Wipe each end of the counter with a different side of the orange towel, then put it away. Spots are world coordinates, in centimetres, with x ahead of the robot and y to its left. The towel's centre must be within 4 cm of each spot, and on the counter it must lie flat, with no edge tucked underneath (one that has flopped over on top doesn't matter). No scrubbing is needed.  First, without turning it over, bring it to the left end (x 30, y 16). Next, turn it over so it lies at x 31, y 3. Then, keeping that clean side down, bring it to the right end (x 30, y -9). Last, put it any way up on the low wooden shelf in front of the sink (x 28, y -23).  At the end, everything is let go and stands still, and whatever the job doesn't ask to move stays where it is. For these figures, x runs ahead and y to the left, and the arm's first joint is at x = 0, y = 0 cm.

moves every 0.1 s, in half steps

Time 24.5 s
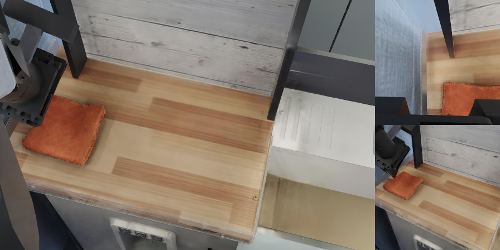C558 R440650343499583556592523468028

R510526494493502494500
R509520496495502495500
R507512498
R506508500
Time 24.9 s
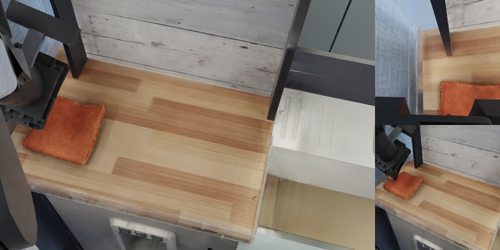C558 R441652342500584555592521467028

R504506499
R505506497
R503504497
R502504499
R502504499
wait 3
R501502498500500500471
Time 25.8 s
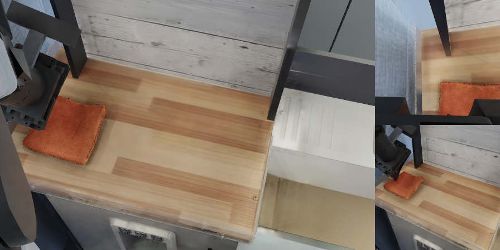C558 R441653342501584555592520467021

R501502498500500500471
R496500499499498502486
R497500497499498502493
R496498499499498502493
R496498499499498502493
